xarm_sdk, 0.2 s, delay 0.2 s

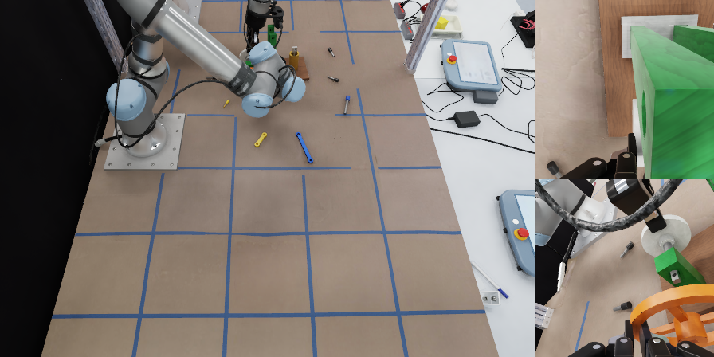R 344 -154 110, -55 70 -45, 70 9 -71, 11. L 366 -10 110, -21 -2 -98, 14 -99 -1, 11. Camera 426 -1138 1018, 0 51 -86, 100 -1 0
right.set_servo_cartesian([344.0, -153.8, 110.1, -122.6, -32.8, 57.5])
right.set_gripper_position(100)
left.set_servo_cartesian([365.6, -10.4, 109.7, -179.5, 12.4, 8.0])
left.set_gripper_position(101)

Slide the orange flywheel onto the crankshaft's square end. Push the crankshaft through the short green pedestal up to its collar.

right.set_servo_cartesian([344.0, -153.7, 110.1, -122.6, -32.9, 57.5])
right.set_gripper_position(0)
left.set_servo_cartesian([366.1, -15.8, 109.4, -179.7, 12.5, 8.0])
left.set_gripper_position(0)
